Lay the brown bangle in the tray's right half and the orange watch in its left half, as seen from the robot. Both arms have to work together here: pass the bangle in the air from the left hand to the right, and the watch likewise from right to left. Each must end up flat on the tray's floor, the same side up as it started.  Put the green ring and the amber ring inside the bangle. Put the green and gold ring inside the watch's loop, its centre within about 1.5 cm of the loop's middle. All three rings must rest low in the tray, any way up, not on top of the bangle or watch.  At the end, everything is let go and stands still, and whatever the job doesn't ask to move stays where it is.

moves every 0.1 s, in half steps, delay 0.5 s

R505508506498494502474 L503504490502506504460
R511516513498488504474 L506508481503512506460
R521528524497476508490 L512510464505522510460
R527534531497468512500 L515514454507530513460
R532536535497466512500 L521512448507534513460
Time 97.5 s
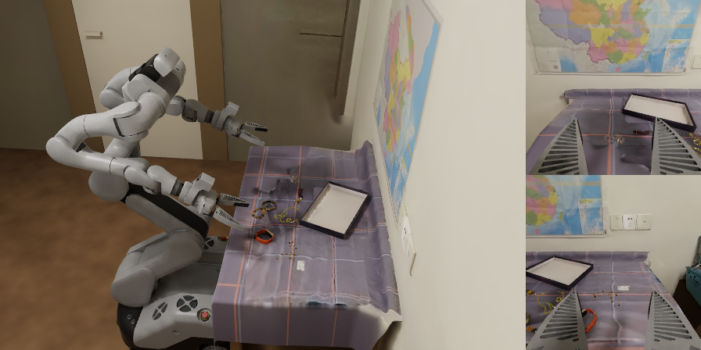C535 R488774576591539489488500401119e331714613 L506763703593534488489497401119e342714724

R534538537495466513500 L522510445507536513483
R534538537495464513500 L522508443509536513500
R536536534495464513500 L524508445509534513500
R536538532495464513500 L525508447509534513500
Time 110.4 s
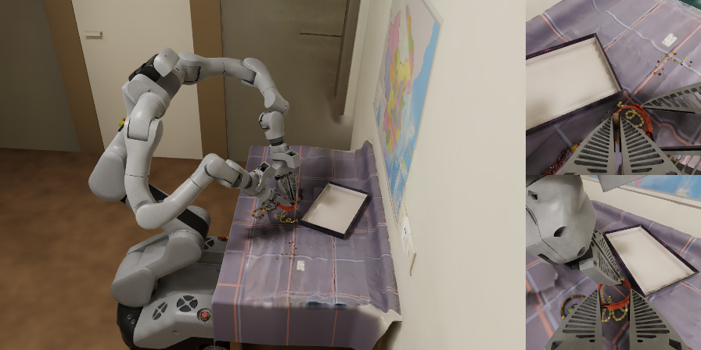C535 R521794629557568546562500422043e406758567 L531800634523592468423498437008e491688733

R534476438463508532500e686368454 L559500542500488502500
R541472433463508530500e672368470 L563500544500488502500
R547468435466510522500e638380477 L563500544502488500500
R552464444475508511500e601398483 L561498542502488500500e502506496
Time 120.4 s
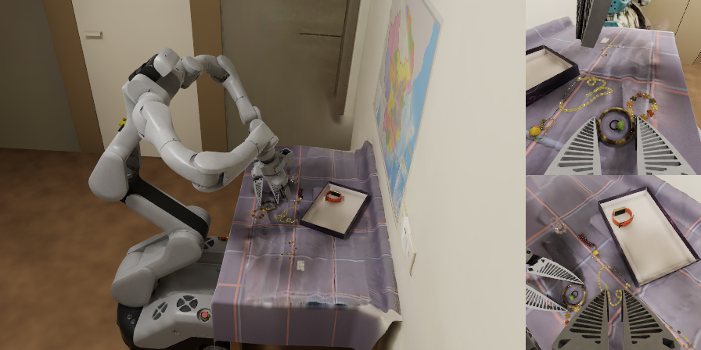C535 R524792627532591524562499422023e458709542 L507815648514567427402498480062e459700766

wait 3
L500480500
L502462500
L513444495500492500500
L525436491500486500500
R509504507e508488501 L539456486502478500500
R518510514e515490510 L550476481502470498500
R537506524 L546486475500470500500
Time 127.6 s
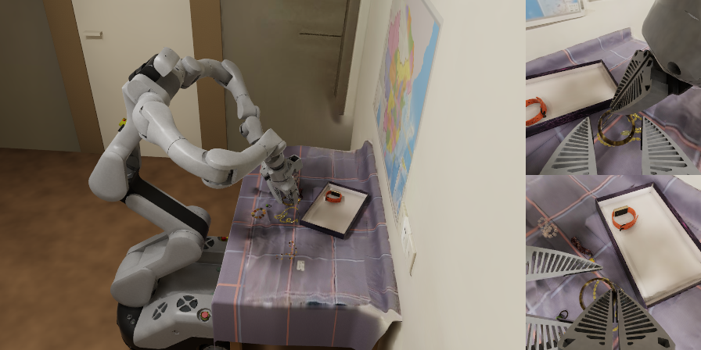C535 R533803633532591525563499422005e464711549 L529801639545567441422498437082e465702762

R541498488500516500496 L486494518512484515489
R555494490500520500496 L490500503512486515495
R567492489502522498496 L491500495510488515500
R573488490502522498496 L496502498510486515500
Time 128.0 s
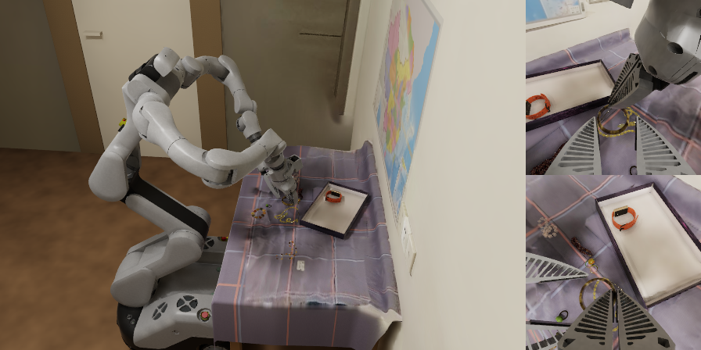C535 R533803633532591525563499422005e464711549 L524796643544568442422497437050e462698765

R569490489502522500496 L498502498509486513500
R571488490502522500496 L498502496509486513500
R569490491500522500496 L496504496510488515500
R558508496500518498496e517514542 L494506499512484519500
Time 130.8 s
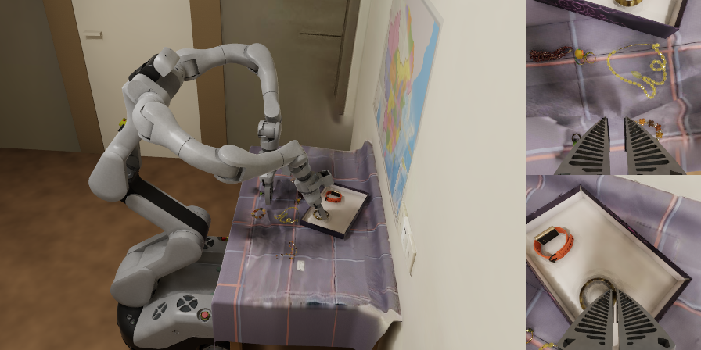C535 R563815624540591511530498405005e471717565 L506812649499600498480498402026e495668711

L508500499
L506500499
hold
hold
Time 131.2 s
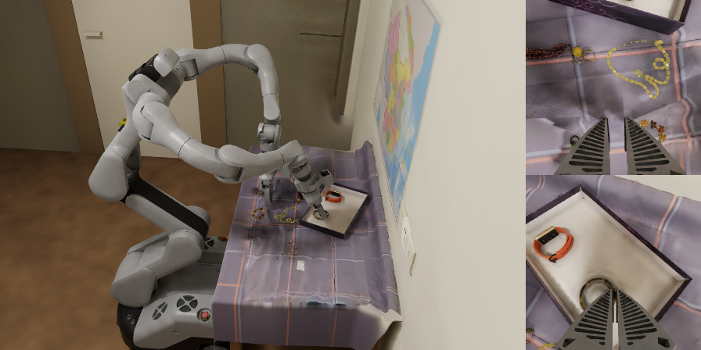C535 R563815624540591511530498405005e471717565 L506814649499600499480498402026e496668710

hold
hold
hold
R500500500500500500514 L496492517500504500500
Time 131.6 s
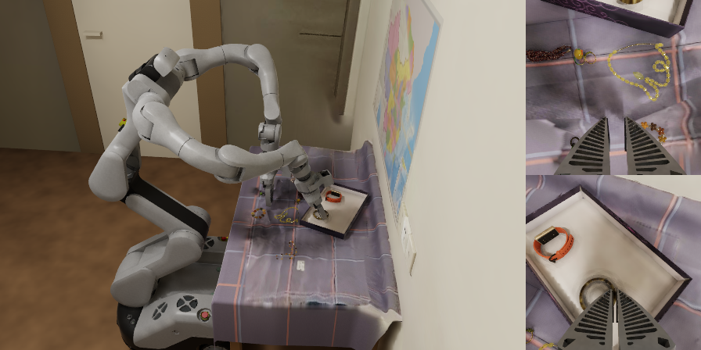C535 R563815624540591511530498405005e471717565 L507814649499600498480498402026e495668710

R500500500500500500514 L489482533500506500500
R500500500500500500512 L483472550500510500500
L482466558500512500500
L484466554500512500500
R500482500 L484470554500510500500
R500464500 L482472558500512500500e476458543
R504438496502500500512 L486502540498508500500e488478517
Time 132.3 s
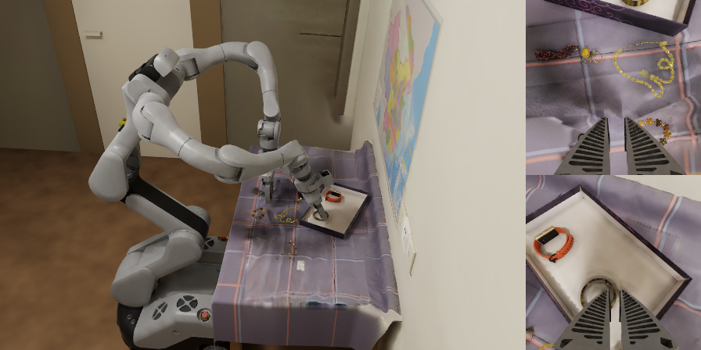C535 R563815624540591511530498405016e471717565 L506812654500600498478498402026e495665714

R505422491502500500512 L496526519498506498500
R507440489500500498507 L497526508
R493458471 L492528503
R473466453 L496536500
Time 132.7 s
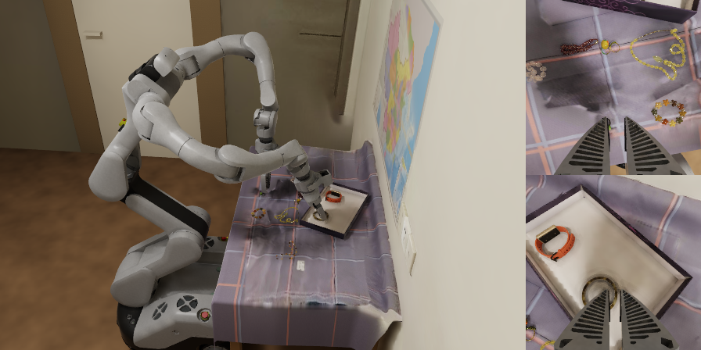C535 R562814624539591511530498405017e471717565 L503806666499600499471499404026e492660723

R481474458 L496528500
R481480454 L494512501e504500483
R470480445 L498504500e502492486
R465482437
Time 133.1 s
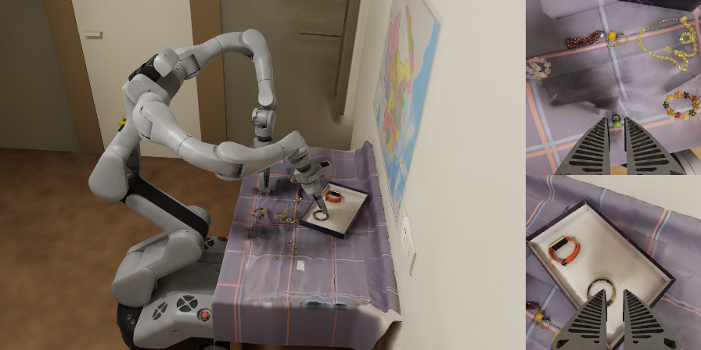C535 R561803623539591511530499405029e471712562 L502810670500600498468498405026e491659725

R463486436
R461486436
R461488438
R461488438502502498500
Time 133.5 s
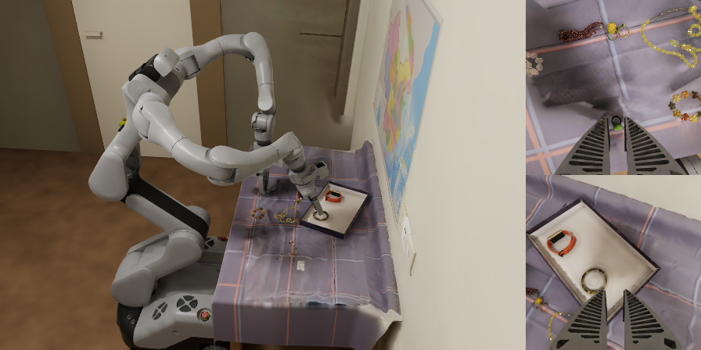C535 R555799614539591511531499405029e466711552 L501814670500600498468498405026e492661723

R461486436
R465486433
R483490458
R484492463
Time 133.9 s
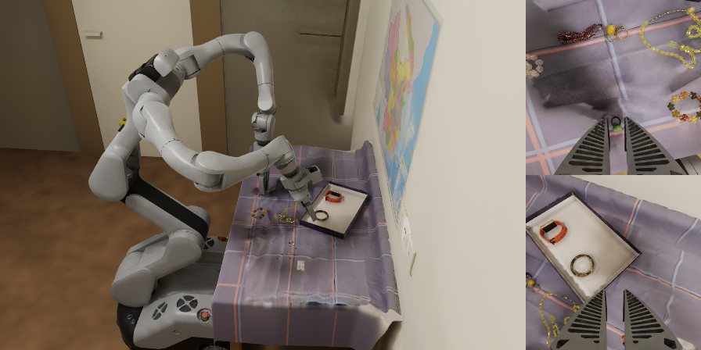C535 R548797602539591511531498405029e458709542 L502814670500600498467498405026e492660722

R482490464 Le501494490
R482490460 Le501492490
R484490465
R489492471
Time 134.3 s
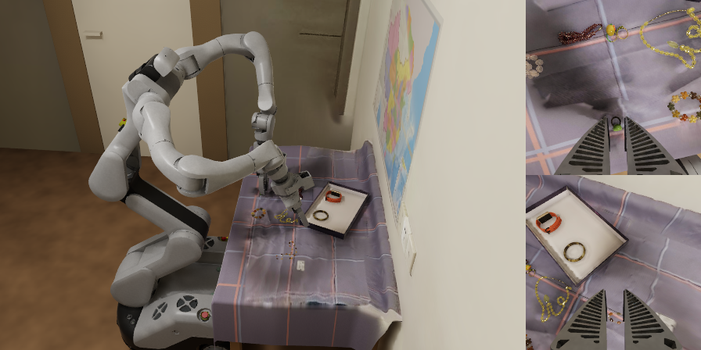C535 R540795592540591512530499405029e447707533 L502814670500600498467498405026e492660722

R494494479
R496494482
R496494484
R496494484
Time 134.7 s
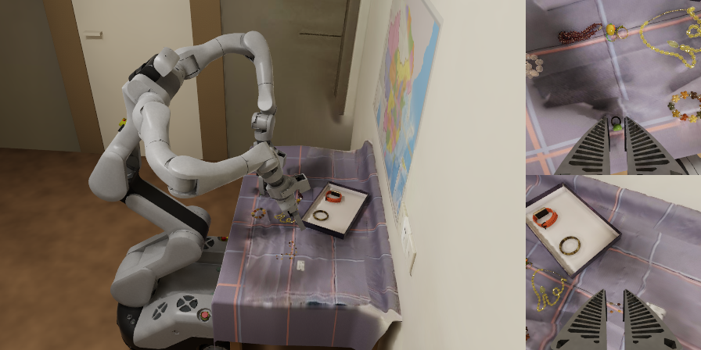C535 R536794586540591512530499405029e442705529 L501814670500600498467498406026e492659721

R498494484
R499494486
R499494486
R499494486
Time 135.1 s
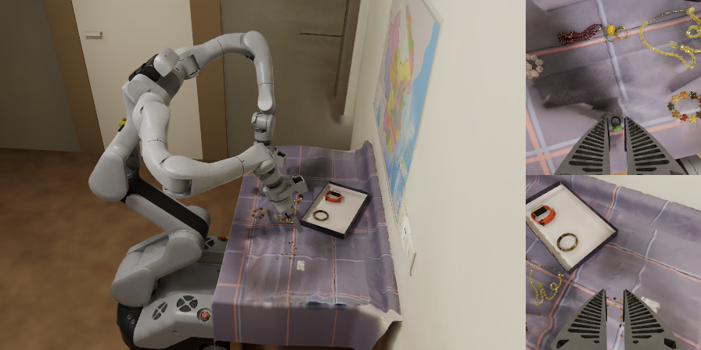C535 R534793583540591512530499405029e439704528 L502814670500600498467498406026e492659721

R501496490
R503496494
R504496496
R504496496
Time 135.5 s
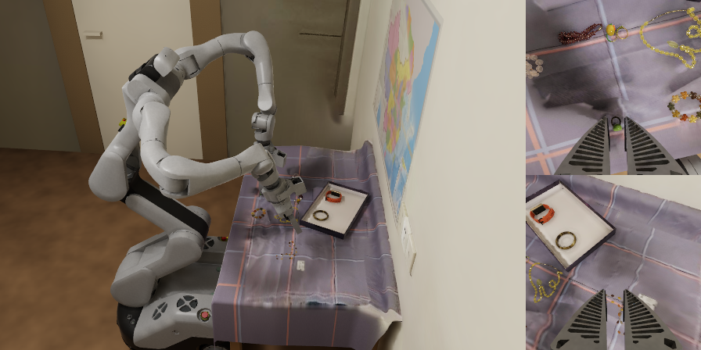C535 R532793581540591512530499404029e437703527 L501814670500600498467498405026e492659721

R504496496
R502498498
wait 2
L500506500
L498510500
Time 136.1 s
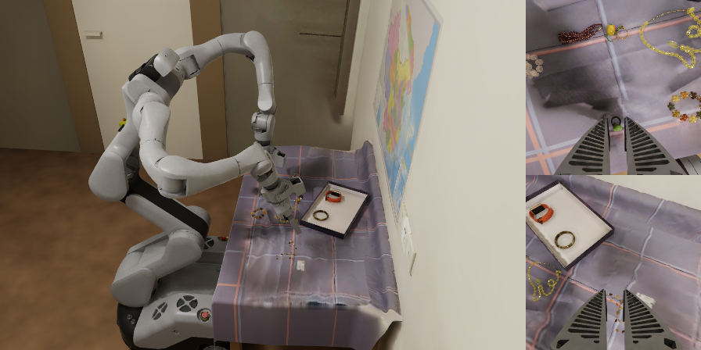C535 R532792580540591512530499404029e436703526 L501814670500600498467498405026e492659721

L496512500
L498512500
L500512500
L498512500
L498508500
L498506500
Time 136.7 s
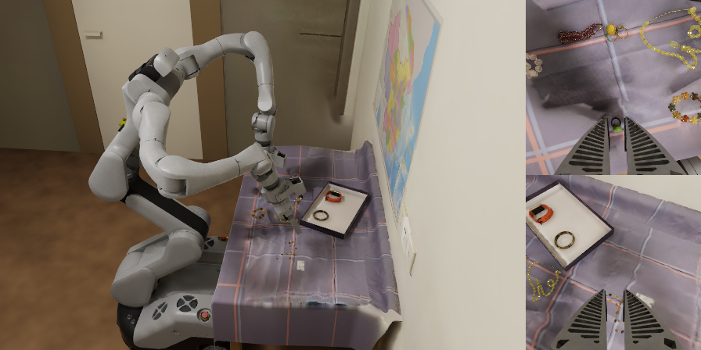C535 R532792579540591512530499405029e436703526 L502815670500600498468498405026e492660721

L498504500500500500484
L498504500500500500484
L498502502502500500494
hold
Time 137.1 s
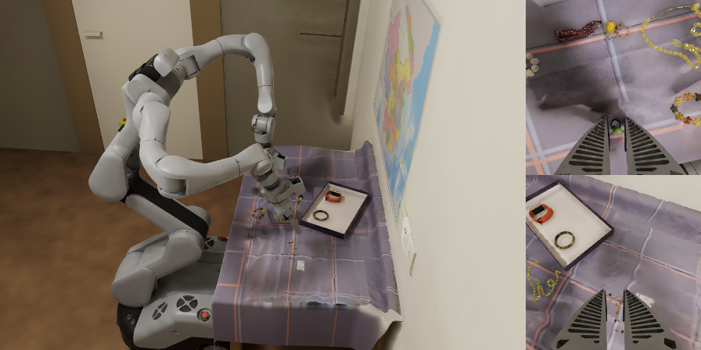C535 R532792579540591512530499405029e436703526 L502816670500600498468498405026e493661720

hold
hold
L498502500500500502506
hold
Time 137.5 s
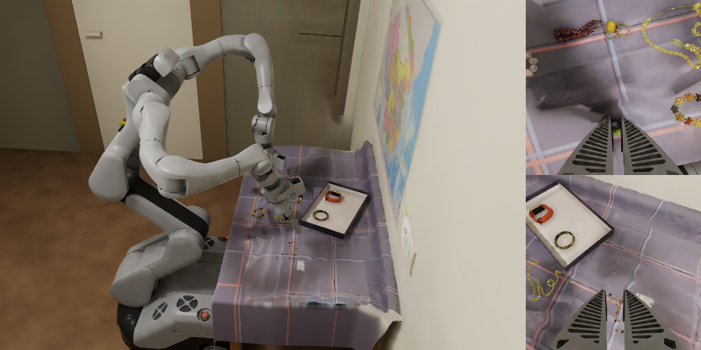C535 R532792579540591512530499405029e436703526 L502817669500600498468498405014e493661720

hold
hold
hold
L498482500
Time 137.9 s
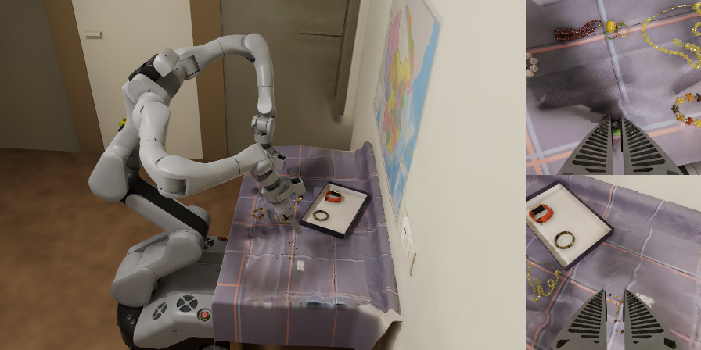C535 R532792579540591512530499405029e436703526 L502817670500600498468498405014e493661720

L498462500
L500438498
L502424498500504498500
L523436486500510496500
L541454473499516494500
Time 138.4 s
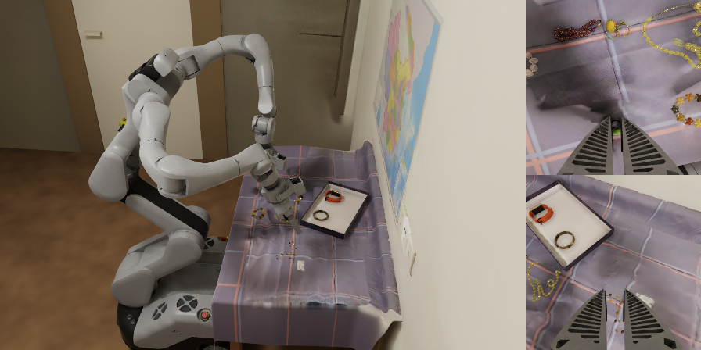C535 R532792579540591512530499405029e436703526 L502817670499600498468498405014e492661720

L557478468499520492500
L560494463499522490500
L556502464499522490500
L555504464501522492500
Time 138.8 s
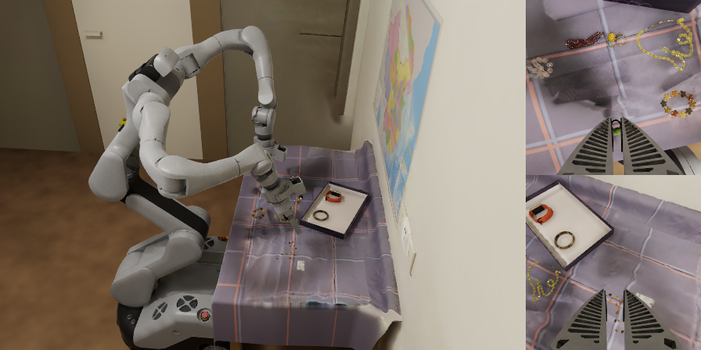C535 R532792579540591512530499405029e436703526 L502805669500600498467499406014e490654722

L555504464501522492500
L556504462499522492500e511524471
L554504462499522492500e511526475
L553508466501520494500
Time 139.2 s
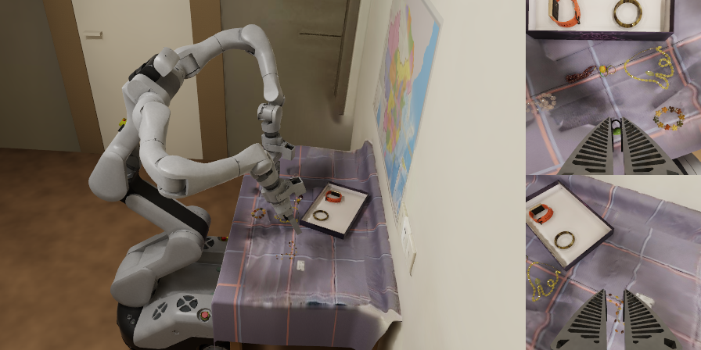C535 R532792579540591512530499405029e436703526 L515801662506600497454500411014e490652716

L553506464501522494500
L554504462501522492500
L554504462499522492500
L554504462499522492500e505526473
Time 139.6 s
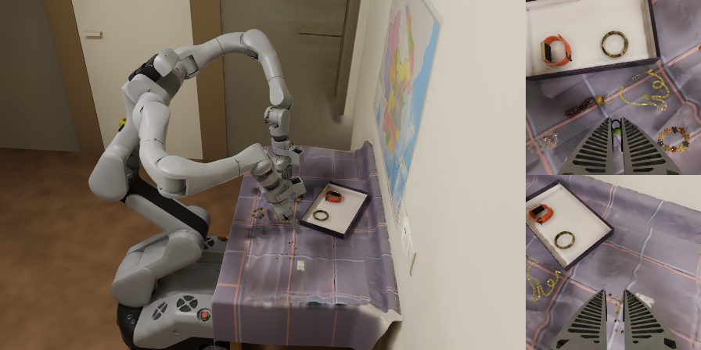C535 R532792579540591512530499405029e436703526 L528801654513599494441503419014e492654709

L555504464501520492500e505528471
L551510466501520492500
L550508462499520492500
L549510465499520494500
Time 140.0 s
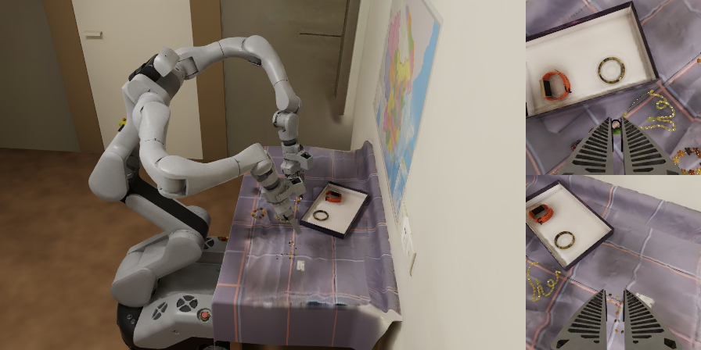C535 R532792579540591512530499405029e436703526 L541802646518598492430507429014e493658702

L543516471501516494500
L528516481502510496500
L510522485500506498500
L505528493
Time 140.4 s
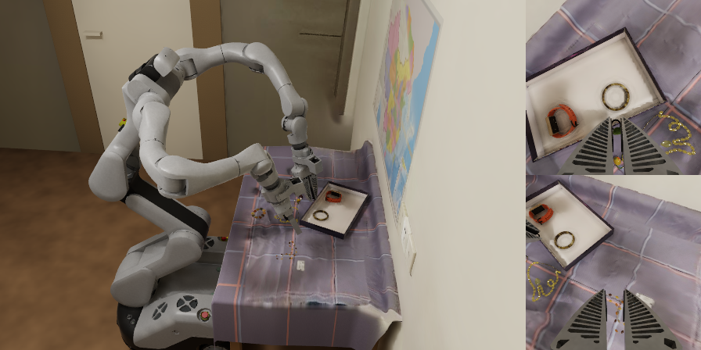C535 R532792579540591512530499405029e436703526 L554802639524596488421512440014e494663696

L500530496
L500524496
L500518498
L500514498e503516506
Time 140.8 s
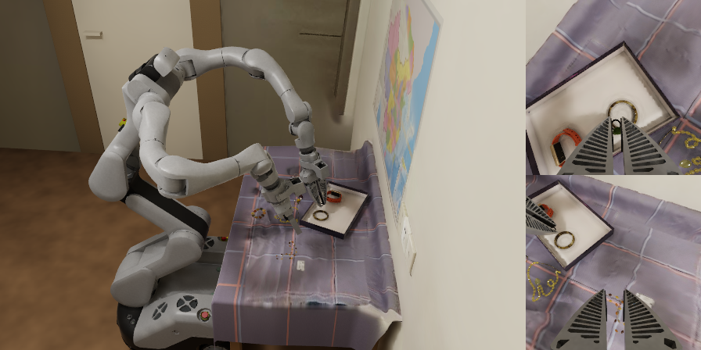C535 R532792579540591512530499405029e436703526 L561804634526596486416515449014e494667689

L500512498e503514506
L497516506
L499514506
L498514504
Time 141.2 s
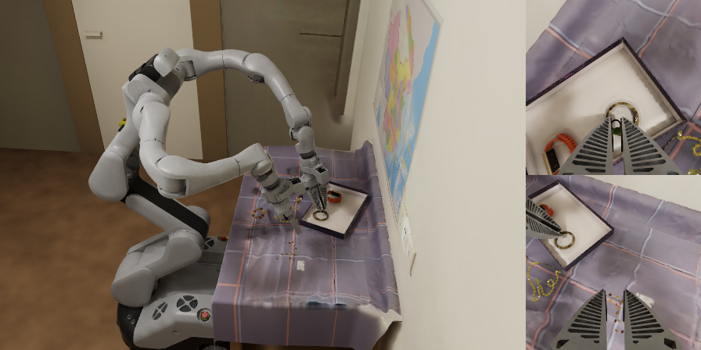C535 R532792579540591512530499405029e436703526 L562809633526595485415515449014e494670688

L500510502
L500504500
hold
hold
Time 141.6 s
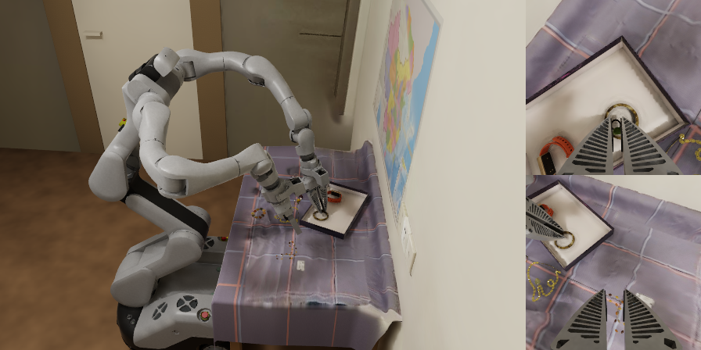C535 R532792579540591512530499405029e436703526 L562811632526595485415515449014e494673688

hold
L504502498
L508504499
L506502501500502500514
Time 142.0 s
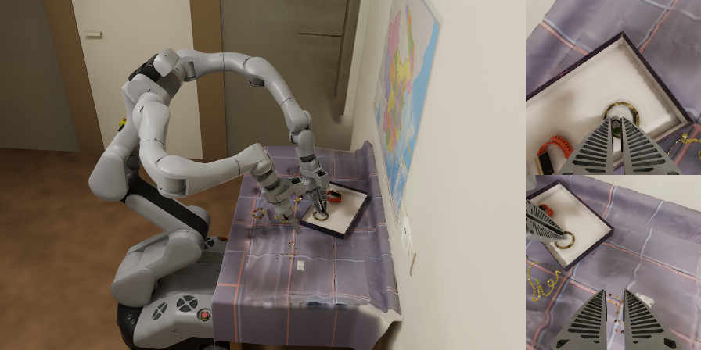C535 R532792579540591512530499405029e436703526 L562813633526595485415515449014e494674688

L502500500500502500506
hold
hold
hold
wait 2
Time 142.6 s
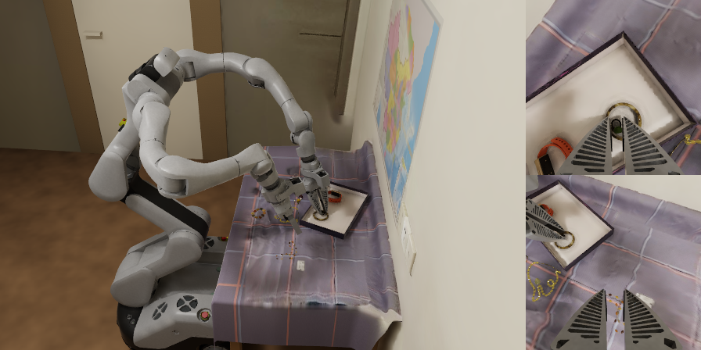C535 R532792579540591512530499405029e436703526 L563813633526595485415515450020e494674687

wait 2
L500480500
L500458500
L493446507502502502508
L487442513504508504508
L472464521507516507505
L463484532509524509500e500474522
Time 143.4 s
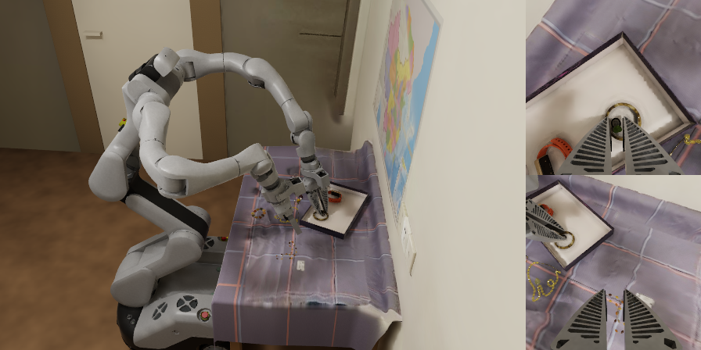C535 R532792579540591512530499405029e436703526 L563813633526595485415515450020e494673687

L452496539511530511500e500480522
L448500542511530513500
L448500542513532513500
L451496535511532511500
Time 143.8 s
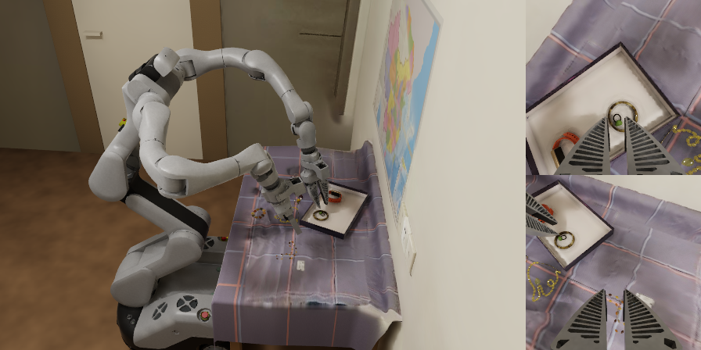C535 R532792579540591512530499405029e436703526 L561803634524596485412514454027e494667689

L449496534511532511500
L449496536511534513500
L455500531509530511500
L460504524507526509500e499494508
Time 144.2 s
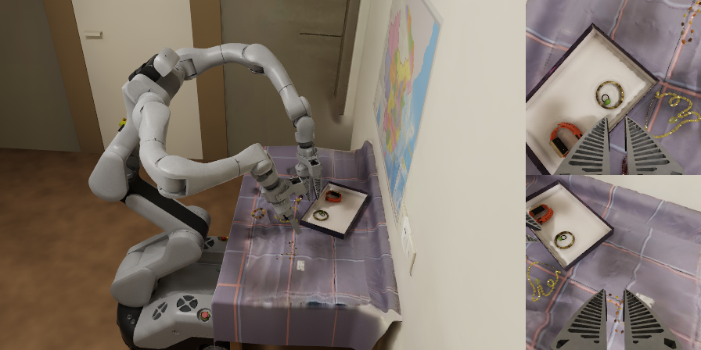C535 R532792579540591512530499405029e436703526 L552803642513599490404510475027e493662692

L471520515505516506500e505512506
L485532506502506504500
L486534501
L490530503500504502500
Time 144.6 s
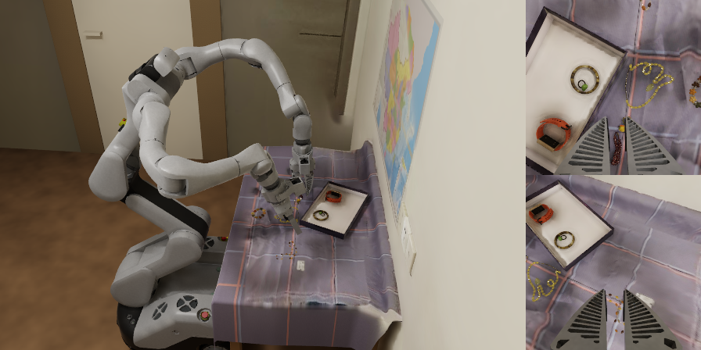C535 R532792579540591512530499405029e436703526 L542803651503600497400503499027e492658693

L494518503
L498514500
L500516498
L498516500
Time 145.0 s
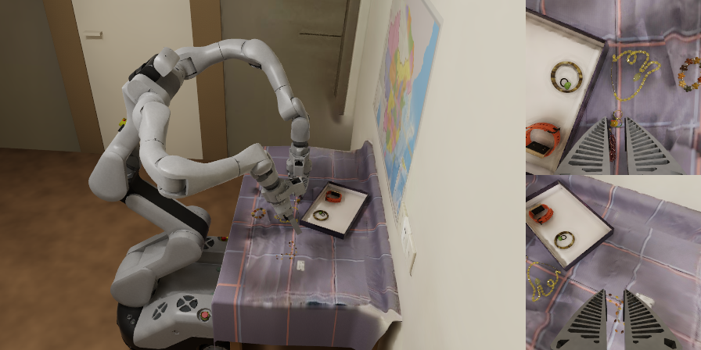C535 R532792579540591512530499405029e436703526 L537807654499600500400499509027e492659693

L498514500
L498514500
L498514500
L500514500
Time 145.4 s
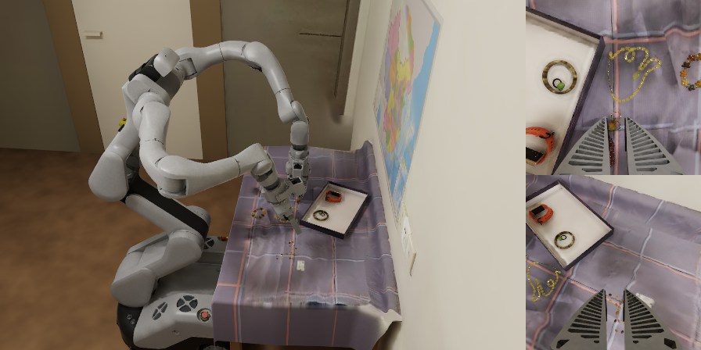C535 R532792579540591512530499405029e436703526 L537810654498600500401498511027e493661693

L500510500
L498506500
hold
hold
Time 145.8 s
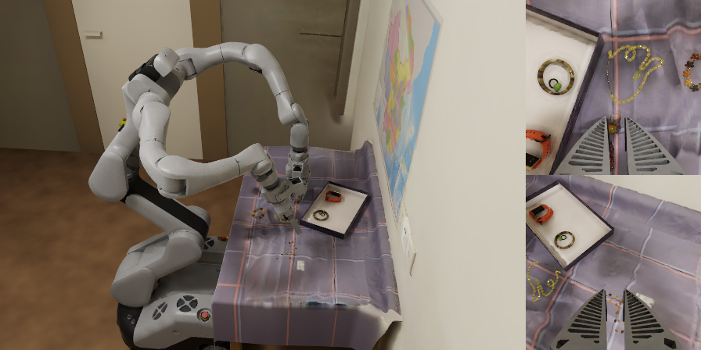C535 R532792579540591512530499405029e436703526 L537813654498600500401498511027e493663692

L498508498
L500512498
L500512498
L500512500
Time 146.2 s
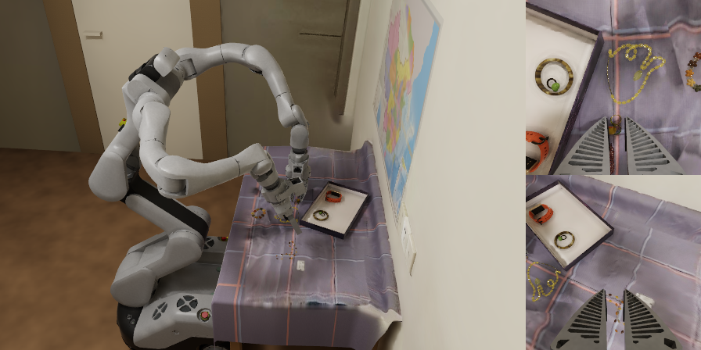C535 R532792579540591512530499405029e436703526 L537814654498600500401498511027e494664692

L500512500
L500512500
L500508500
L500504500
L500504500502500500483
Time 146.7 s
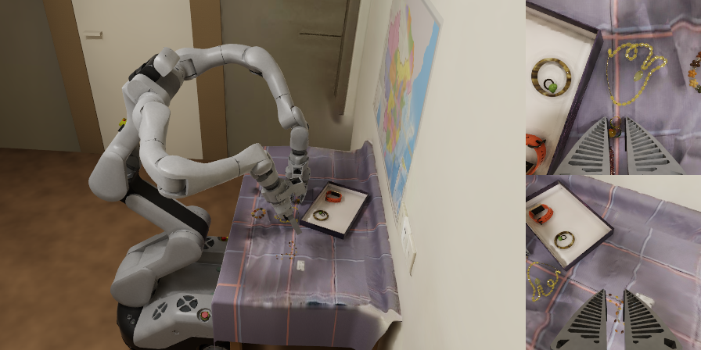C535 R532792579540591512530499405029e436703526 L537816654498600500401498511027e494666691

L500504500502500500483
L498504502500500500491
L498498504500498500495
L498498502500500500495
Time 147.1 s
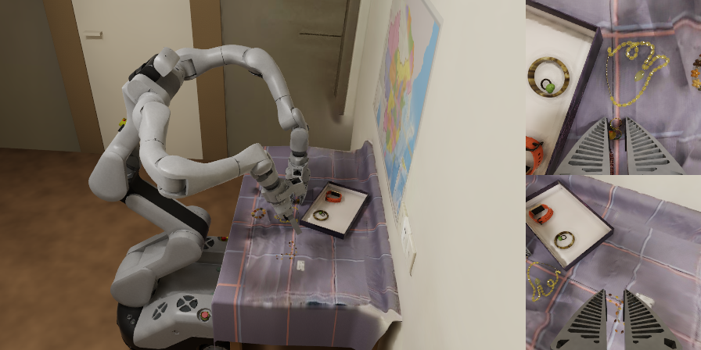C535 R532792579540591512530499405029e436703526 L537817654498600500401498511027e494667691

L498498502500500500495
L498498502500500500505
hold
hold
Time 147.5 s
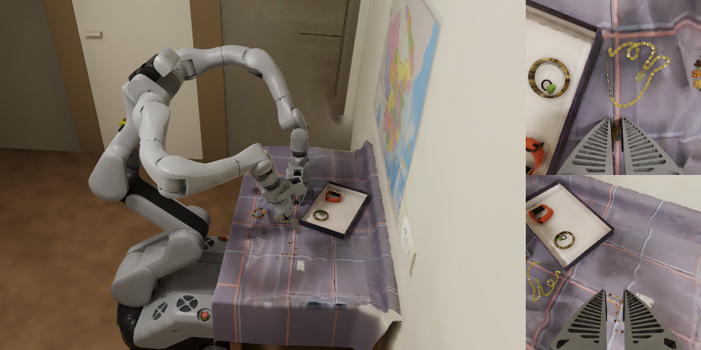C535 R532792579540591512530499405029e436703526 L537817654498600500401498511015e494667691

hold
L500480502
L500460502
L502436502
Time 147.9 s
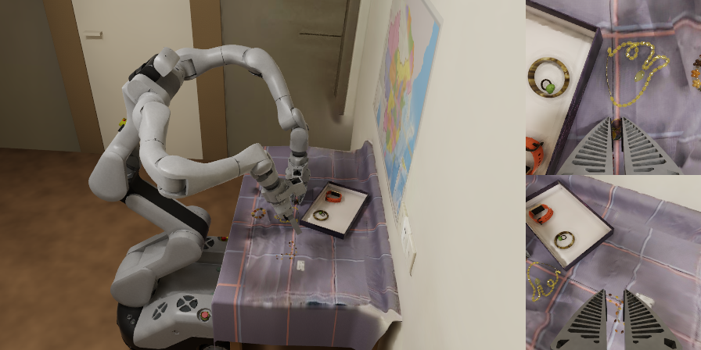C535 R532792579540591512530499405029e436703526 L537817654498600500401498511015e494666691

L502422500
L520438502501506494500
L537458506501514490500
L553482508501522486500e500492516
L565496509500528482500e504504520
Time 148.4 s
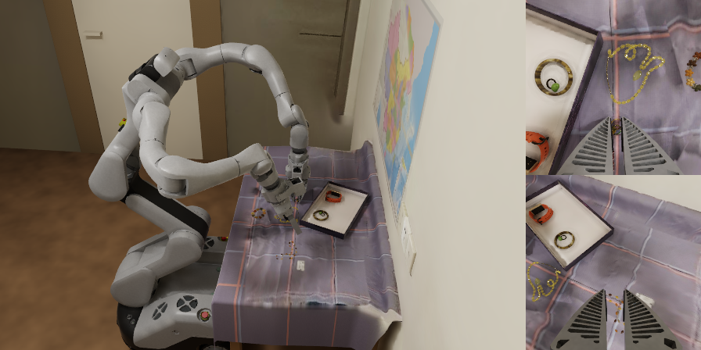C535 R532792579540591512530499405029e436703526 L537812654498600500401498511015e493663692

L563504509500530484500
L563506509500530484500
L538502502499516490500
L541502504499516488500
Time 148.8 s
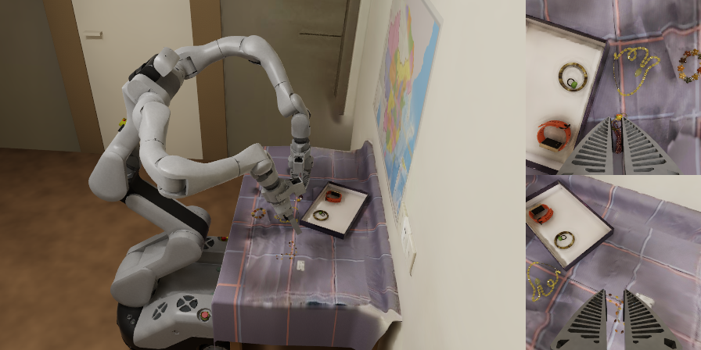C535 R532792579541591512530499405029e436703526 L543801655504600501402504518015e492655694

L563502509500526482500
L539502506499518490500
L543500504499518490500e506512517
L563500509500524484500
